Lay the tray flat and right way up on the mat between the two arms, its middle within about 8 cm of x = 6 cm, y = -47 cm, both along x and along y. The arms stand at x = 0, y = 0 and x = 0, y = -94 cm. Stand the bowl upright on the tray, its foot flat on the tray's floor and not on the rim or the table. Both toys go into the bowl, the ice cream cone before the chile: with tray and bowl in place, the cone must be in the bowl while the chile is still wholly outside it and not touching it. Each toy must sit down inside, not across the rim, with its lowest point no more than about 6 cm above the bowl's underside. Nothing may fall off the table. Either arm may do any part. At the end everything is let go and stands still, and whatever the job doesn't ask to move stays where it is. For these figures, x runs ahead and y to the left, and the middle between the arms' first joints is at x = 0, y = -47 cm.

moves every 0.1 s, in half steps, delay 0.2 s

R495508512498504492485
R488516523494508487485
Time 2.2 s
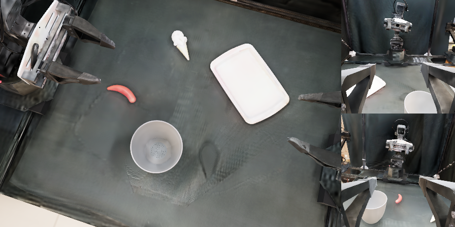C576 R549604271404496529471512405061 L473607295595498469531504595061

R477536553487516473492
R467546577479524460500
R471570603471532448500
R479584613466534444500
R494594617461536441500
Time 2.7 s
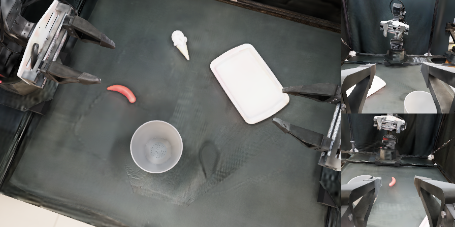C576 R546614281410520538463510408047 L473607295595498469531504595061

R506598613459538444500
R523600606456538447500
R533600601456536447500
R547602592453536450500
R555602583450538453500
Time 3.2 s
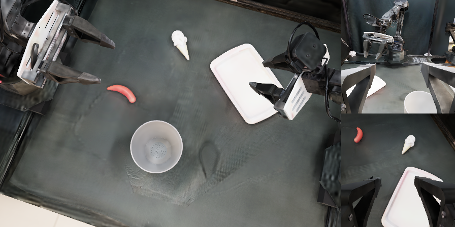C576 R548640305444570544441503419047 L473607295595498469531504595061

R566604572448538455500
R574604563447538458500
R572596549451534465500
R566586538457532469500
R545558524471522480500
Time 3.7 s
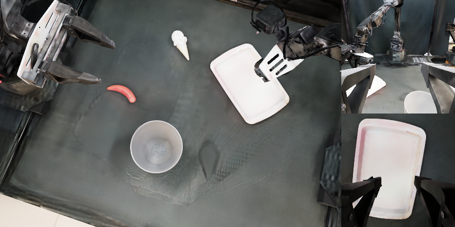C576 R564667320486597518421500439047 L473607295595498469531504595061

R528534516482514489500
R509506514493506498500
R497492511
R493484513
R491482511505500503500
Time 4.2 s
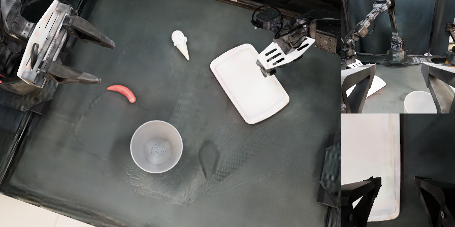C576 R573680323501600498413500451047 L473607295595498469531504595061

R491484511505500503500
R492486509
R494488506
R497490503
R497490505
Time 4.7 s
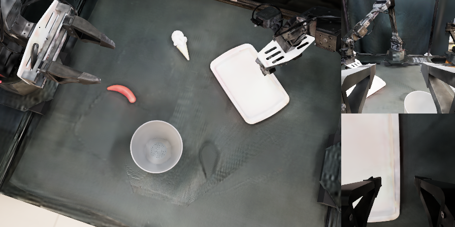C576 R573679324501600498413500451047 L473607295595498469531504595061

R497492503
hold
hold
hold
hold
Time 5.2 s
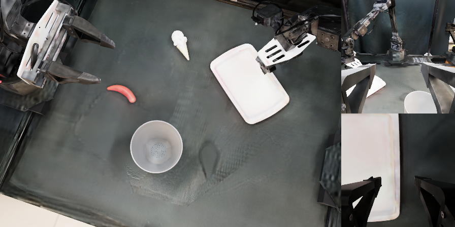C576 R573678325500600499413500451047 L473607295595498469531504595061

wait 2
R499506498
R499512498
R499514498
R502518493
R501524491
R505524488
R506528486
R506532486
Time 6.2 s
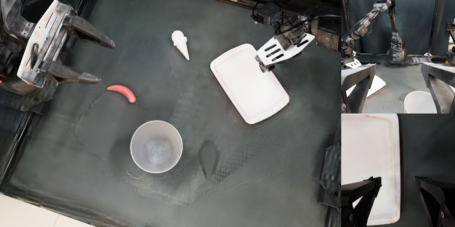C576 R572678326499600501413499451047 L473607295595498469531504595061

R506528486
R506528486
R507532487
R506534486495498497500
R507532487
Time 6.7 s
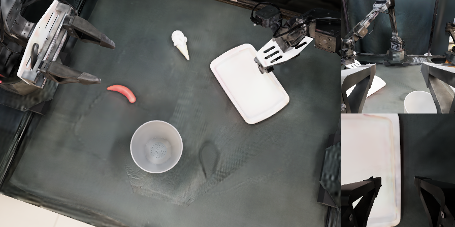C576 R572681326498600502413499451047 L473607295595498469531504595061

R506532486494498495500
R507530487494498495500
R507530487
R506528486
R506530486
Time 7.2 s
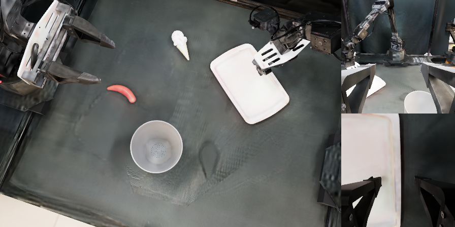C576 R572684326499600501413500451047 L473607295595498469531504595061

R507528487
R500500500500500500500
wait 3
R500502500500500500460
R500502500500500500460
R500500500500500500468
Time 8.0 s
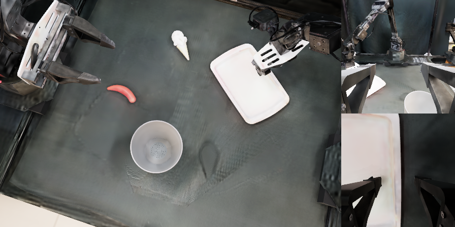C576 R572684326499600501413500451040 L473607295595498469531504595061

R500502500500500500488
R500502500500500500489
R502502499500500500489
R500500500500500500489
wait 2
R502484499
R500468500
R500436500
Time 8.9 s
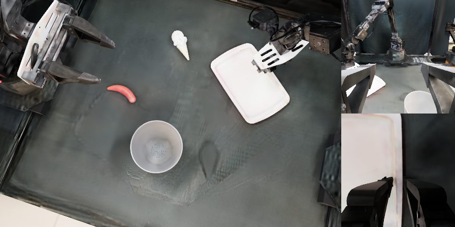C576 R571684326499600501413500451012 L473607295595498469531504595061

R499412503
R497412505
R499422503501500502491
R499452503501500502492
R497476503500500500492
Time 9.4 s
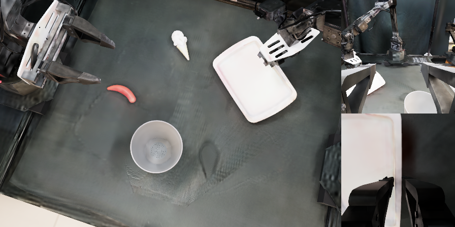C576 R572671325499600501413500451010 L473607295595498469531504595061

R499490504
R499494503
R499494504
R499496503
R499496503
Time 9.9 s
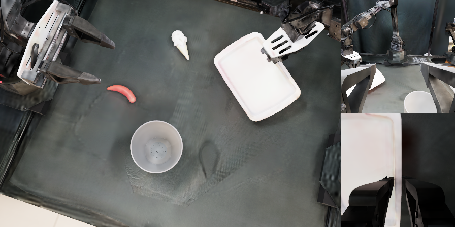C576 R572667325499600501413500451009 L473607295595498469531504595061

hold
hold
R488488495
R481476491
R442476470
R407480449
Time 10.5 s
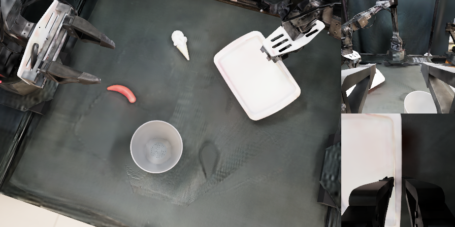C576 R571666325499600501413500451009 L473607295595498469531504595061

R382494432
R375506428
R382534430
R389554434495498497492
R423576453
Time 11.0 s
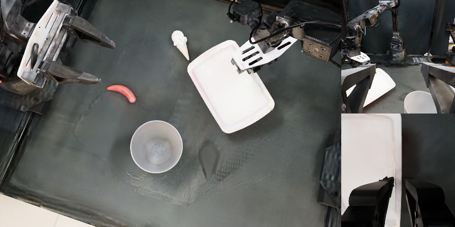C576 R550663314498600502412499452009 L473607295595498469531504595061

R454588472
R479582488
R496574495
R505558490
R509552489496498495491
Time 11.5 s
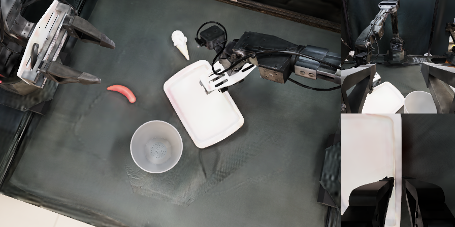C576 R536676308497600501413498451010 L473607295595498469531504595061

R511538488496498493491
R514532485496498493491
R512526486496498493491
R512524486496500493491
R512524484496498493491
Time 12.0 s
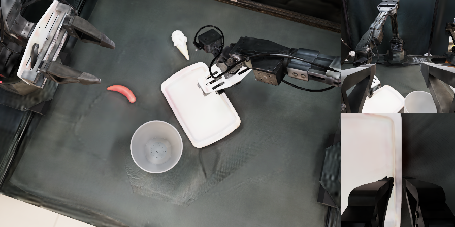C576 R535680308497600501413498451010 L473607295595498469531504595061

R512522486496498495491
R510518486496498495491
R507514489
R504508492
R504504492
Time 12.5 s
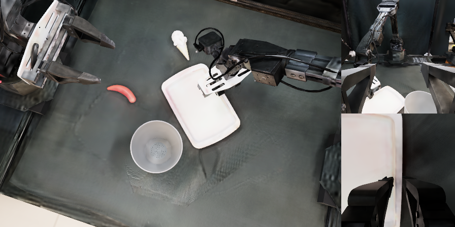C576 R536682308498600500412498452011 L473607295595498469531504595061

R501500496
hold
hold
hold
R499498504
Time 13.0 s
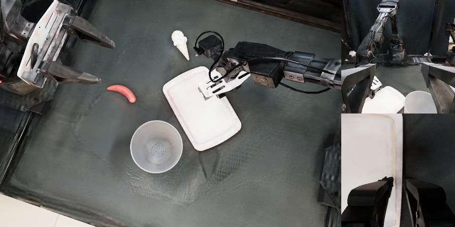C576 R537683306500600499413499451011 L473607295595498469531504595061

R499498504
R499498504
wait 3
R499498503503500501520 L515506495504500511483
R499498503503500501520 L531512490507500521483
R500498500500502500515 L562528477512500546490
L586542467517500568500
R500478500 L588560460521502581500
R498458501 L581572456524504585500
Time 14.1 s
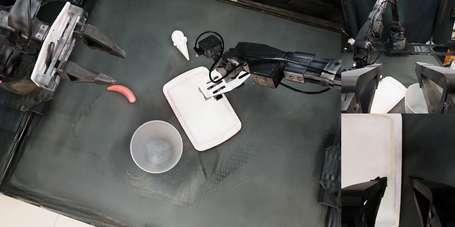C576 R537684307500600500413500451030 L481611293594518470530505595045

R530424516503512501500 L564576455524506585500
R559392536504522505500 L551580457524508585500
R605390553504538505500 L534584460524508585500
R635402563501550504500 L520586462524508585500
R647412563501556502500 L504588465524510583500
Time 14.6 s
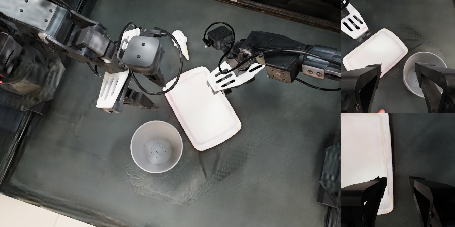C576 R544672308501600499410500456030 L497631286559577478527507596045

R651418560500556500500 L494588468524510583500
R643422554500550500500 L491566478517508562500
R636426552503544501500 L488542483511508543500
R604444537501530502500 L494510487505506517500
R572458528501518502500 L497490490501506504500
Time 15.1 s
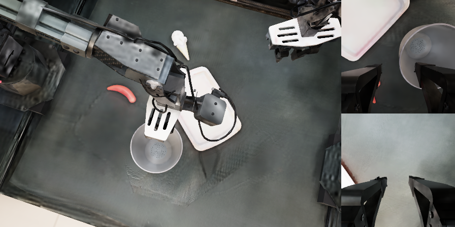C576 R575654321500600500400500492030 L498653281503600491526508596045

R533476517501508502500 L499480490
R510482512 L500480492
R501486510 L500478492
R501488510 L498480492
R501488510 L500480492
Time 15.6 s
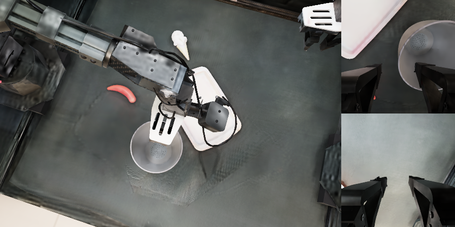C576 R587649324501600498400501503030 L497656280496600493527508596045

R501488510 L501482496
R500490508 L501486497
R502494506 L500490500
L500496500
hold
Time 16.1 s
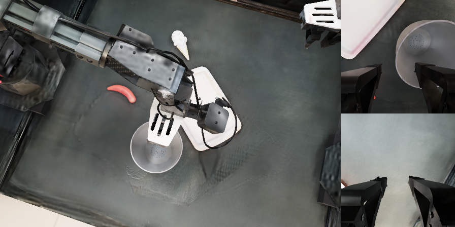C576 R587648325500600499400500503030 L497654279497600493529508595045

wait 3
L497520503
L495540504
L492562507
L490576507
L489572505
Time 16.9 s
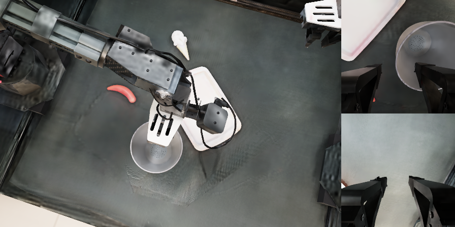C576 R587647326499600500400499503030 L497656279499600492529508595045

L491564505502498506500
L492546507502498508500
L494532506502498506500
L492524507502500506460
L494522506502498506460
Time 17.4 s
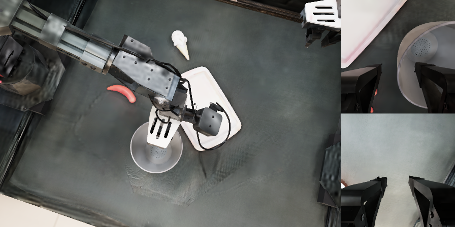C576 R587647326499600500400499503030 L497664279500600492529508595045

L492522507502498506470
L494522506502498506490
L494520506
L494520506
L493518504
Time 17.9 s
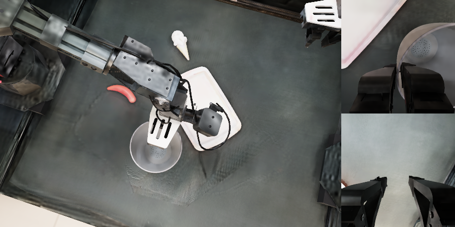C576 R587647326499600500400499503030 L497665279499600492529508595003

L491498505
L492482507
L493462504
L503446501
L509452501
L509466501
L507478502
L508482500
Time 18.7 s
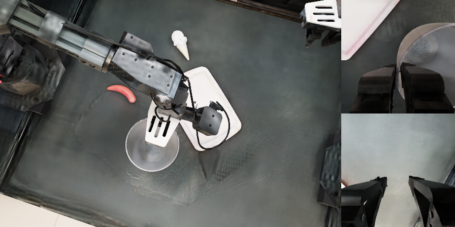C576 R587647326499600500400499503030 L495661280495600493529508595003

L508482500
L508482500
L506486500
L504490501
L503496501
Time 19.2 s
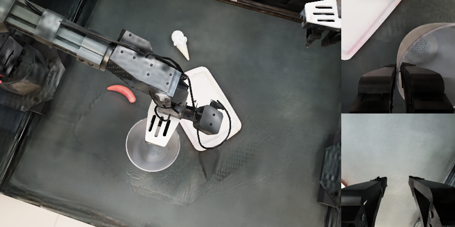C576 R587647326499600500400499503030 L495659280496600493529508595003

hold
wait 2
L510498513
L522494524
L545486551500494500498
L566484572501490502498
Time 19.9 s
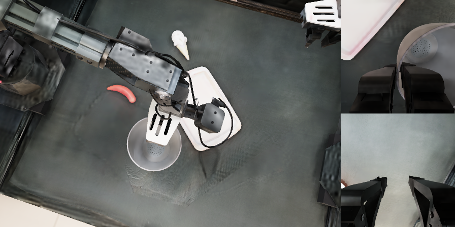C576 R587647326499600500400499503030 L497657281498600492528508596003

L581488592501486504498
L588488600501484504498
L589500598501486504498
L589510596501486504498
L566538572501490504498
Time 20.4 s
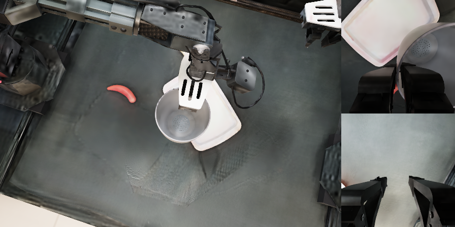C576 R587647326499600500400499503030 L513651298500600492518508598003

L545558551499494503498
L523566520
L509564503
L500554494
L494548495
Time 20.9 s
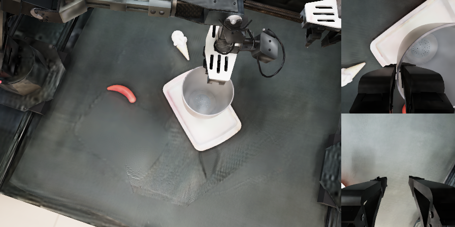C576 R587647326499600500400499503030 L525657312500600492511507599003

L494534495
L492528494500502506498
L492522494
L492522494
L492520496
